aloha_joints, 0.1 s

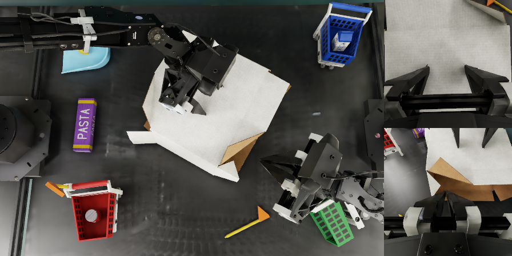R joints 37 -8 45 109 -53 -66, -76 -116 168, 40 72 -57, 87 -49 -1, 0. L joints 17 11 12 -31 46 64, 64 -8 149, -25 -48 -84, -88 48 -1, 63. Camera -165 8 802, 24 3 -97, 1 -100 -3
[0.302, 0.200, 0.213, -0.546, 0.805, 1.115, 0.93, 0.652, -0.138, 0.781, 1.901, -0.923, -1.144, 0.00]

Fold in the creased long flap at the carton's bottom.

[0.312, 0.210, 0.236, -0.533, 0.807, 1.129, 0.93, 0.632, -0.286, 0.872, 1.939, -0.922, -1.229, 0.00]
